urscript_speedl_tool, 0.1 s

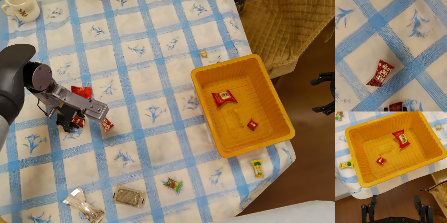R 382 719 341, -64 77 6, 9 0 100, 70. L -262 847 322, 16 98 -6, -38 0 -93, 29. Camera 861, 0 92 38, 100 0 0

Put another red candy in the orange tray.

speedl(in_tool([0.000, 0.000, 0.000, 0.00, 0.00, 0.00]), a=5) # right
rq_move(2) # right
speedl(in_tool([0.004, -0.004, 0.003, 0.02, 0.02, 0.02]), a=5) # left
rq_move(177) # left
